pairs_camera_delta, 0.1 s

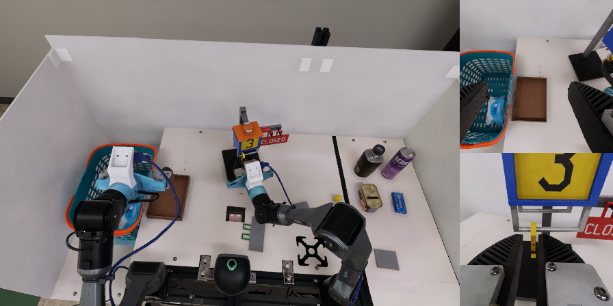R 48 28 973, -29 -65 70, 96 -24 17, 18. L -230 50 723, 5 -28 96, 100 3 -4, 97. Camera 952, 1 -57 -82

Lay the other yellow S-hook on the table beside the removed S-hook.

R: position x=+0 y=+3 z=+7 rotation rx=-1.4 ry=+0.1 rz=-0.1 grip=-18 | L: position x=+0 y=+0 z=+0 rotation rx=+0.0 ry=+0.1 rz=+0.0
